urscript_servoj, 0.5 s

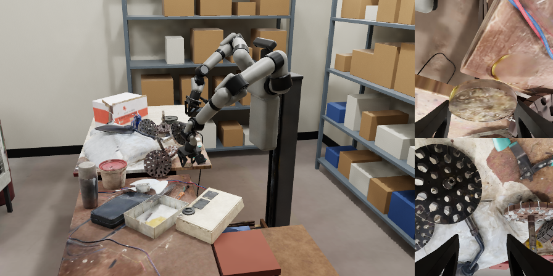R joints -55 109 -68 -140 -76 -34 -25, 299 -298 205, 38 0 -93, 0 100 0, 43. L joints -76 13 -108 -73 -110 -25 13, 404 6 40, 8 -29 -95, 96 29 -1, 55. Camera 924 1694 820, -33 -88 -34, -94 35 0
servoj([-0.9538, 1.8974, -1.1811, -2.4427, -1.3327, -0.5958, -0.4323]) # right
rq_move(132) # right
servoj([-1.3179, 0.2200, -1.8807, -1.2754, -1.9168, -0.4416, 0.2246]) # left
rq_move(99) # left

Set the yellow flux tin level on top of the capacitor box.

rq_move(129) # right
servoj([-1.3254, 0.2200, -1.8842, -1.2801, -1.9128, -0.4492, 0.2142]) # left
rq_move(214) # left
